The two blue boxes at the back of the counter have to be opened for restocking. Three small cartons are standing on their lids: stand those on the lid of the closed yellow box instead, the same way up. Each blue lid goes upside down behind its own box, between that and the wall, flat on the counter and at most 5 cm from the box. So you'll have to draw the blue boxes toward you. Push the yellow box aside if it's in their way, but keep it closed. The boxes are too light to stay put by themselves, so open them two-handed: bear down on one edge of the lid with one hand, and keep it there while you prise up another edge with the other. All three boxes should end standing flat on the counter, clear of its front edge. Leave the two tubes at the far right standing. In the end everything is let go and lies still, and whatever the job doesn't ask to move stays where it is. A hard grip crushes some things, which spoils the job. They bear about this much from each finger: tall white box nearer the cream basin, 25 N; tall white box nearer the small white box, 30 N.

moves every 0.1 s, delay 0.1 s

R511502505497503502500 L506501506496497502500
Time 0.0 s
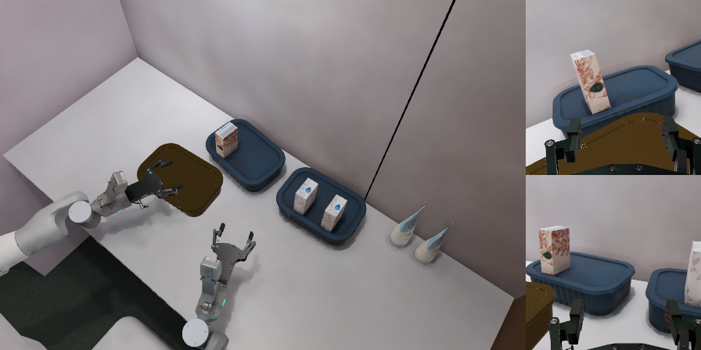C558 R486739362531488594595498468070e433753228 L442743407589493546546522414069e314755340

R522505510493506504500 L512502513493494503500
R542505519488510507492 L526498524487488505492
R557506525483514510492 L536501534481483508492
R564501529483516510489 L543494535480482507489
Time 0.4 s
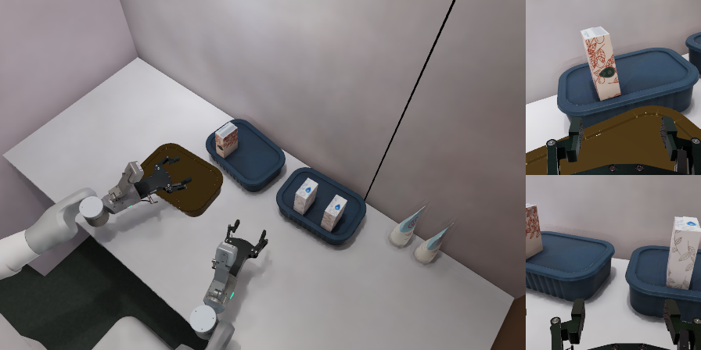C558 R498744367542507590591500458065e437752236 L449747414581508558556514419065e325754340

R563499531484515510493 L543494537480482507493
R548497526488511508493 L533493528485487505493
R534492520492508505500 L524492518490492503500e539472514
R516495511496504502500 L510497511495496502500e516484512
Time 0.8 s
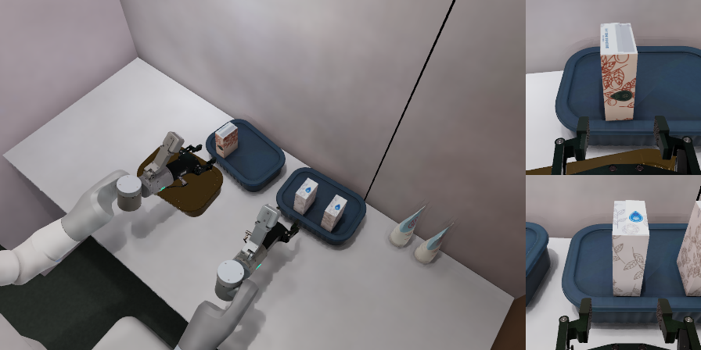C558 R520747376556532577581500441055e446747258 L463746426565532569572501431055e352746342

R505495505 L504496504
L501500500
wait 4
R503501505 L504501504499500501500
R507502510 L509502508497500502500
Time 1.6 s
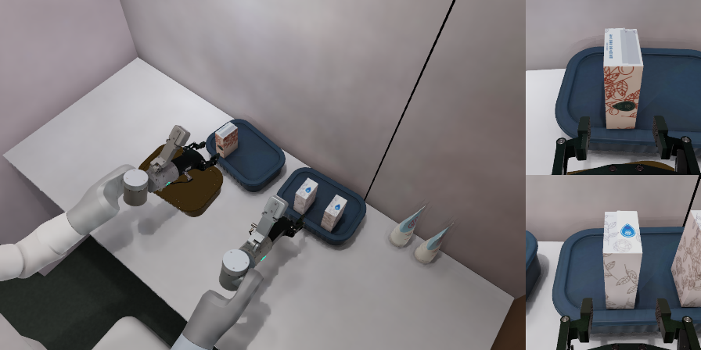C558 R523746378557534575579500439054e448744263 L465746429563535569574500432054e356742345

R511501518 L515501515497501502500
R514501523 L519500520497501502500e515471520
R515500524 L518499521e515469520
R515499522 L515497522
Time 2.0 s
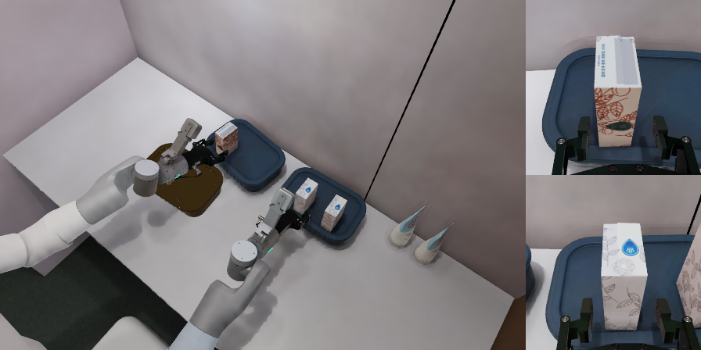C558 R528748385557534574579500439054e450739269 L471748434563539567573499432054e361734350

R511498517 L512499516
R508498512e510487508 L509499510
R504498507501499500494e508492502 L504499505501500500494
R504498501500499499494 L502499502501500500494
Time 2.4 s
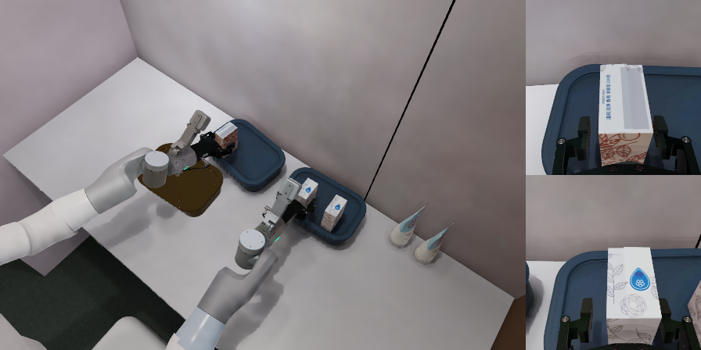C558 R531748391557534575580500440053e453734274 L475748439563539567573500432053e366725353

R502499499500500500487 L501501500500500500487e497497505
R501500499500500500487 L500500500500500500487e497497506
R501500499500500500487 L498498503501500501487
R501500499500500500487 L499499502500500500487
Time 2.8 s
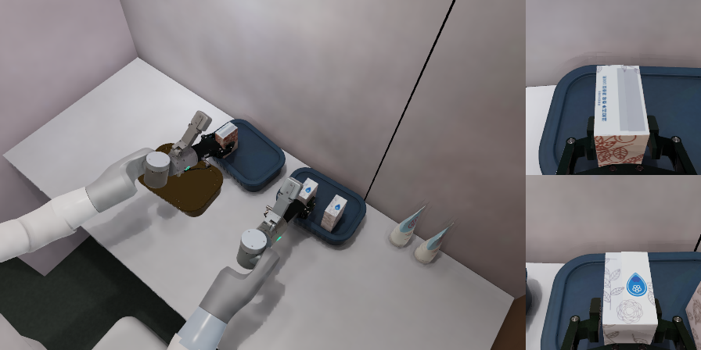C558 R532747392557534575580500440038e454733274 L476748439563539567573500432038e366724354

R500500499500500500490 L500500500500500499489
R500500500500500500493 L500500500500500500493
R500500500500500500494 L500501500500500500494
R500500500500500500494 L499500500500500500494
